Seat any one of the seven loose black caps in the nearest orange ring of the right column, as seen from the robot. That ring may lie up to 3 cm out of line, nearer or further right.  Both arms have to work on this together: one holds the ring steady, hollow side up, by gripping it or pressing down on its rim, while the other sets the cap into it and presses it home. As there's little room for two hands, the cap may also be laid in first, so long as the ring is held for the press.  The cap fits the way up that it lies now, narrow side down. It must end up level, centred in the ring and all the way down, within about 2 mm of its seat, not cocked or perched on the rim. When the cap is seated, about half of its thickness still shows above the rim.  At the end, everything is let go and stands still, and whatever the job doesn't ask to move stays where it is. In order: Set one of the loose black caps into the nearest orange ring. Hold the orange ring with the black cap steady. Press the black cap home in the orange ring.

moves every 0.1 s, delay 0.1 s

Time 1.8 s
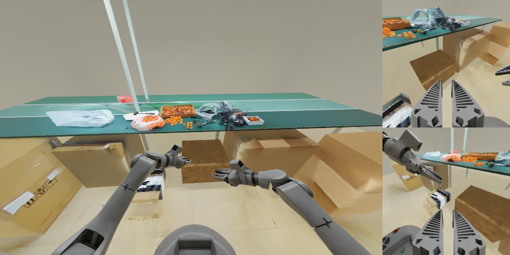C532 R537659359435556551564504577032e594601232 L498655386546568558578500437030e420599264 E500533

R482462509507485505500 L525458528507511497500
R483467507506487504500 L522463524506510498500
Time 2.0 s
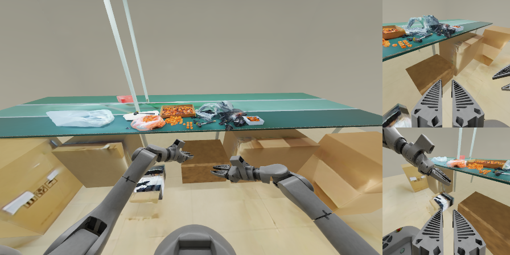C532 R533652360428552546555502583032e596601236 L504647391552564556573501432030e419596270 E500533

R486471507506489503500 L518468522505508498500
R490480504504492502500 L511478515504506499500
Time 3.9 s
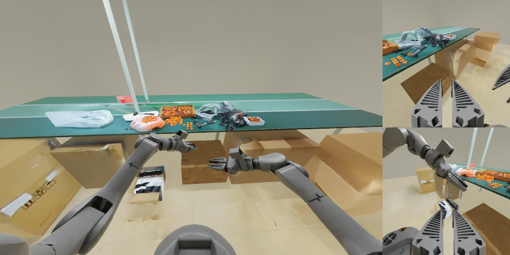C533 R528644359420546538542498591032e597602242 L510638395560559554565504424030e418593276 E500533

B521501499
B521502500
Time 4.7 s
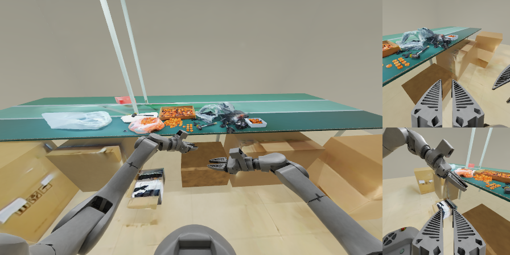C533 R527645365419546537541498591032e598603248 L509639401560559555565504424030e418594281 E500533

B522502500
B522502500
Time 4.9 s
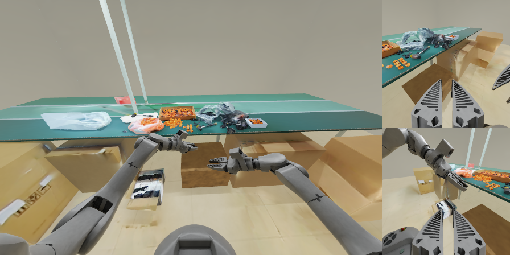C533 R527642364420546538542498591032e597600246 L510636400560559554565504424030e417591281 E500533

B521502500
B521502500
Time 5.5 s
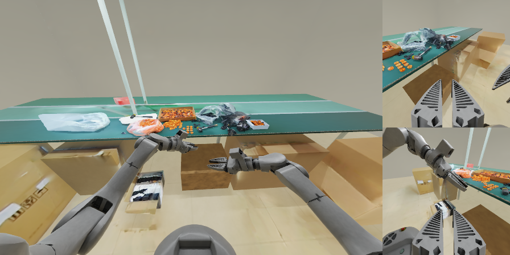C533 R528643363419546537541498591032e599601246 L510637399560559555565504424030e419592279 E500533

B522502500
B522502500
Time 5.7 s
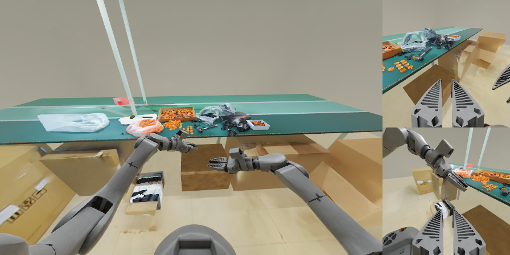C533 R526643362419546537541498591032e597601245 L509638398560559555565504424030e417592278 E500533

B522502500
B522502500
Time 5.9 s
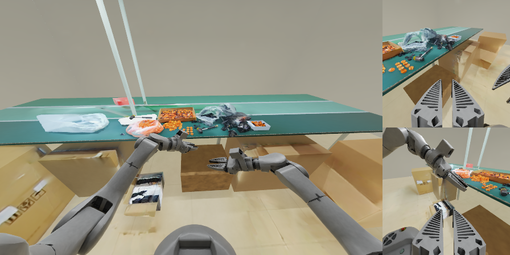C533 R524644361419546537541498591032e595601244 L507638396560559555565504424030e415593276 E500533

B522502500
B521502500
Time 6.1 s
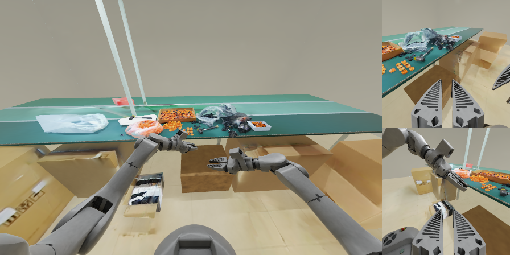C533 R525643362419546538541498591032e596600245 L508637398560559555565504424030e416592278 E500533

B521502500
B521502500
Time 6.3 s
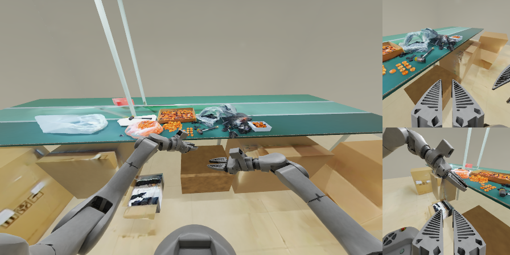C533 R526645361419546537541498591032e597603245 L508639397559559555566504425030e417594277 E500533

B521502500
B522502500
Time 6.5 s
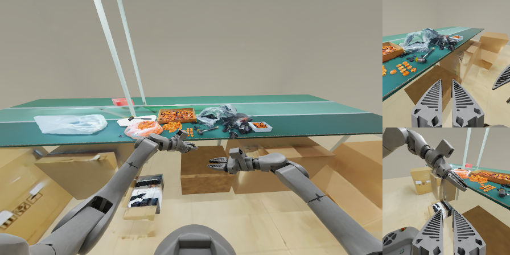C533 R526645366419546538541498591032e597602249 L508639402560559555565504424030e417594282 E500533

B522502500
B522502500
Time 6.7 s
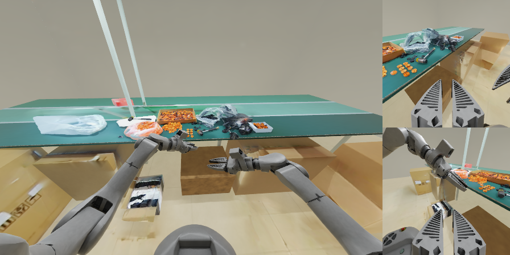C533 R526644364419546537541498591032e597602247 L508638399560559555565504424030e417593279 E500533

B522502500
B522503500
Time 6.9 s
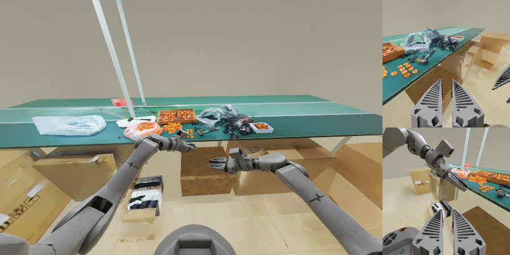C533 R529640364420546538542498591032e599598247 L512634400560559554565504424030e419589281 E500533

B522503500
B522503500
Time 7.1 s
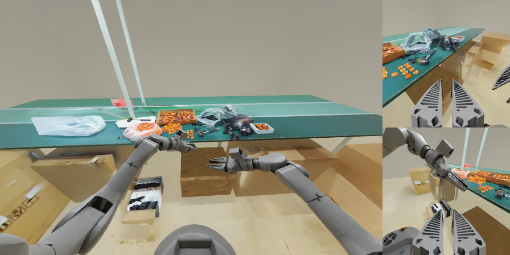C533 R529642361420546538542498591032e599599243 L511636396560559554565504424030e419591277 E500533

B522502500
B522502500
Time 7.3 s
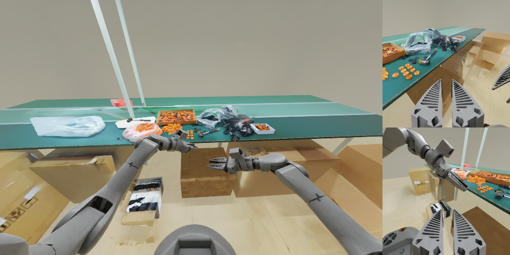C533 R526640363419546537541498591032e597598246 L508634399560559555565504424030e417589279 E500533

B521502500
B521502500
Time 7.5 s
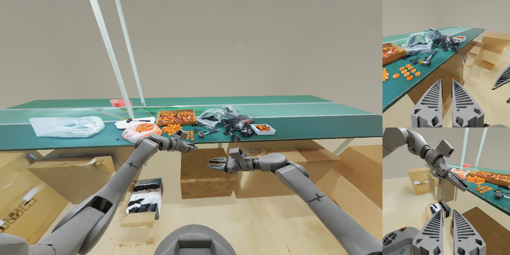C533 R527642365419546537541498591032e598600248 L509636401559559555566504425030e418591280 E500533

B521502500
B522502500
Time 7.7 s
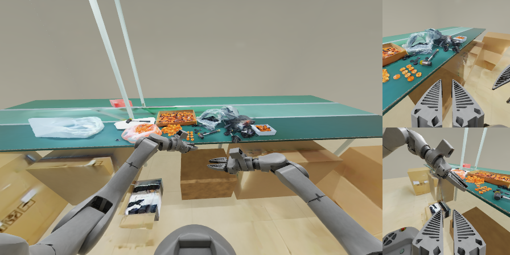C533 R527642365419546537541498591032e598600248 L509636401559559555566504425030e418591280 E500533

B522502500
B522502500
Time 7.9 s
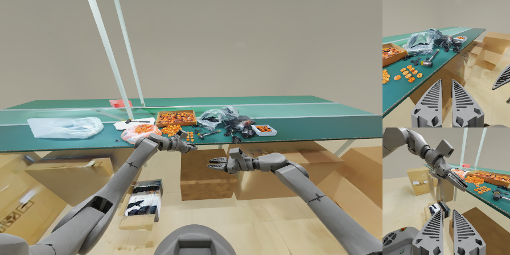C532 R528642362419546537541498591032e599600246 L510636398560559555565504424030e419591278 E500533

B522502500
B522502500
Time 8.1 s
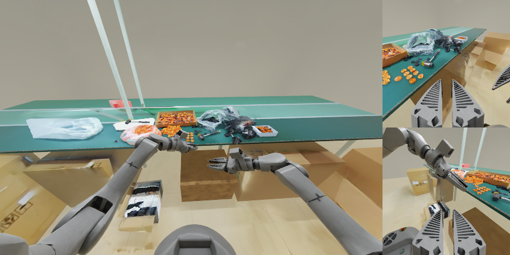C533 R526644362419546538541498591032e597601245 L509638398560559555565504424030e417593278 E500533

B522502500
B522502500
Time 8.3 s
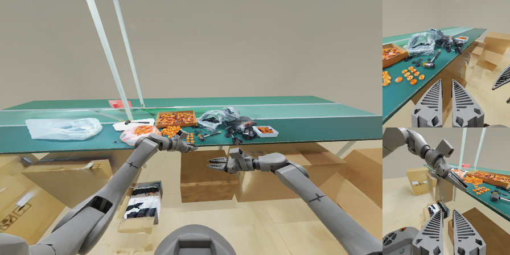C532 R525639368419546538541498591032e596597251 L508633404560559555565504424030e416588284 E500533

B522502500
B521502500
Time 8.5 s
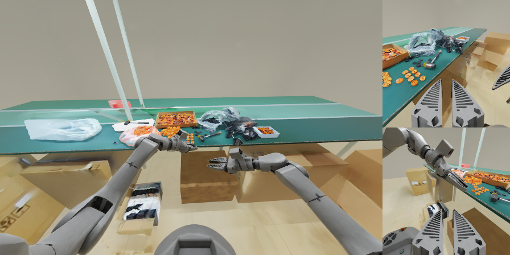C533 R527643361420546538542498591032e597601243 L509637397560559554565504424030e417592277 E500533

B521502500
B521502500
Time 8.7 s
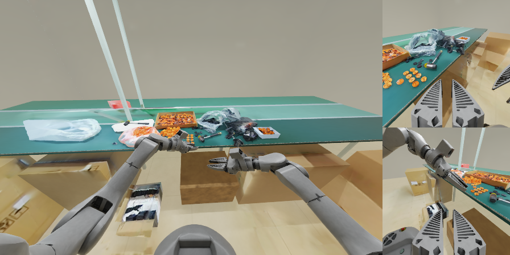C533 R532646364420546538542498591032e602603247 L515640400560559554565504424030e423595281 E500533

B522502500
B522502500
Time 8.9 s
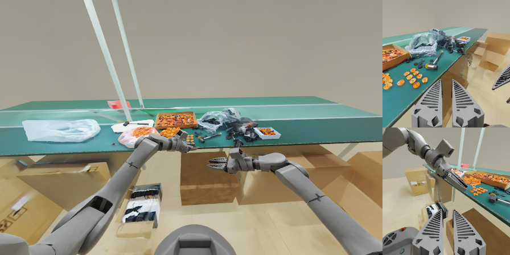C532 R527641364419546537541498591032e598599247 L509635400560559555565504424030e418590280 E500533

B522502500
B522502500
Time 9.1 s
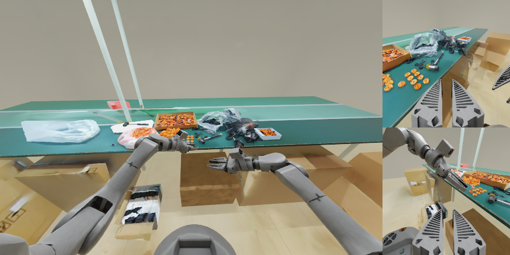C533 R526642363419546538541498591032e596599246 L508636399560559554565504424030e416591280 E500533

B522502500
B522502500
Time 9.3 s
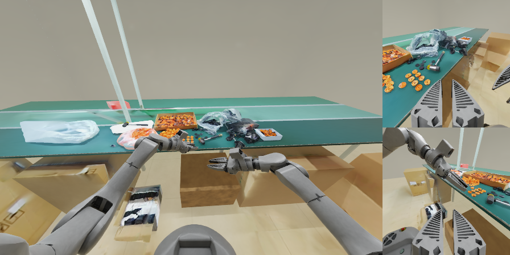C532 R528642363419546537541498591032e599600247 L510636399559559555566504425030e419591278 E500533

B522502500
B521502500
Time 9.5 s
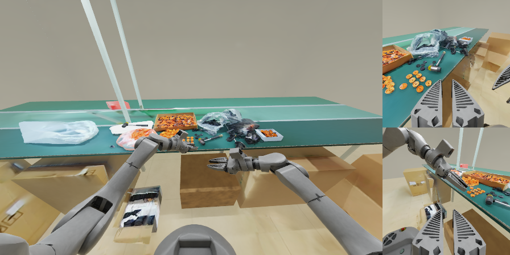C533 R521646361420546538542498591032e590604243 L503640397560559554564504424030e411595278 E500533

B521502500
B521502500
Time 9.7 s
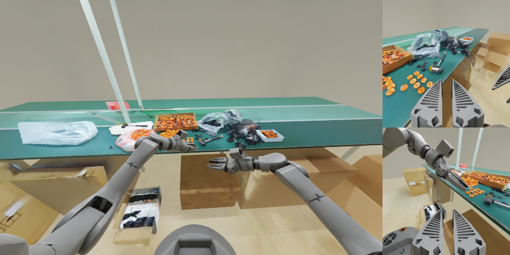C533 R527642362419546537541498591032e598600245 L509636398560559555565504425030e418591278 E500533

B521502500
B522503500
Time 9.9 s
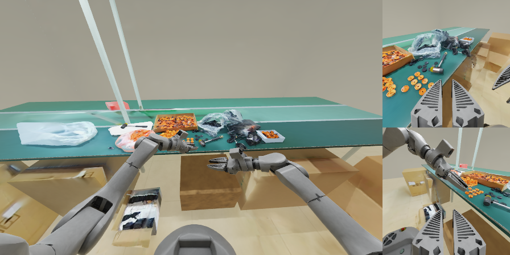C534 R532642362419546537541498591032e602599245 L514636398560559555565504424030e422591278 E500533

B522503500
B522503500
